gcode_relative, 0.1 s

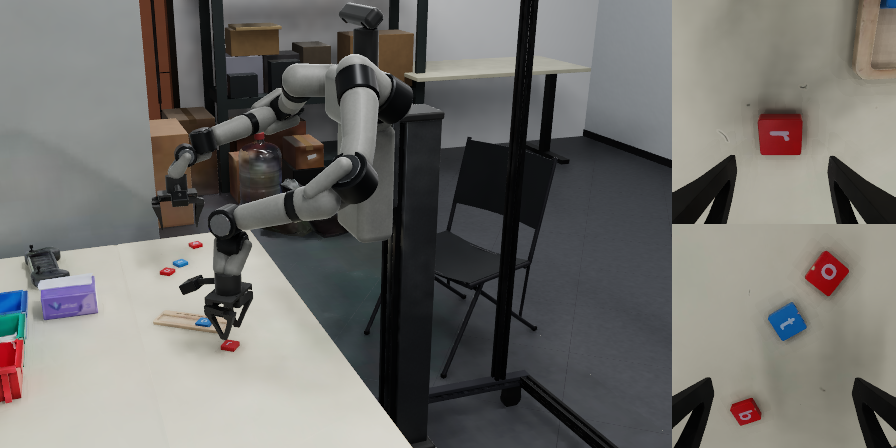R 447 -298 114, 2 9 -100, 100 -8 1, 88. L 427 213 47, 0 0 -100, -64 -77 0, 58. Base. Camera 727 1685 830, -33 -88 -34, -94 35 0

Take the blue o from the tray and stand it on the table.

T1 G91 G1 X0.0 Y0.0 Z0.0 A0.0 B0.0 C0.0 S90.0
T2 G91 G1 X1.5 Y0.8 Z0.9 A0.0 B-0.2 C-0.1 S58.1
